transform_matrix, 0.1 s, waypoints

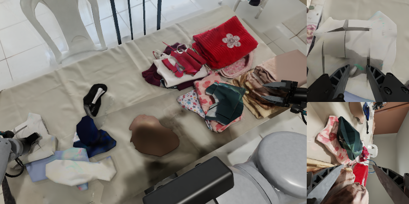R 180 -523 182, 72 54 -42, 35 25 91, 74. L 450 449 46, 30 9 -95, 27 -96 0, 35. Camera 103 31 824, 35 -18 -92, -45 -89 0
right matrix: -0.596 0.346 0.725 0.180 0.803 0.245 0.543 -0.523 0.010 0.906 -0.424 0.182; gripper: 0.074
left matrix: 0.915 0.266 0.304 0.450 0.252 -0.964 0.085 0.449 0.315 -0.002 -0.949 0.046; gripper: 0.035

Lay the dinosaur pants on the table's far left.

right matrix: -0.595 0.347 0.725 0.180 0.804 0.246 0.542 -0.523 0.010 0.905 -0.425 0.182
left matrix: 0.916 0.263 0.302 0.447 0.250 -0.965 0.081 0.448 0.313 0.001 -0.950 0.067; gripper: 0.000
